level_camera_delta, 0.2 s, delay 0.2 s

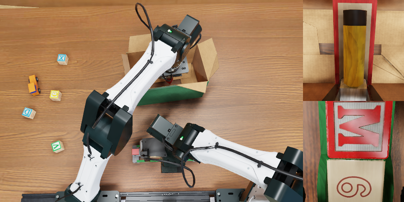R 35 833 112, -21 98 -1, -3 0 100, 85. L 45 753 361, -1 98 18, 99 -1 14, 22. Camera 882, -1 94 33, 100 1 0

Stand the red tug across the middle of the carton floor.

R500500500500500500501 L496547496501500500478
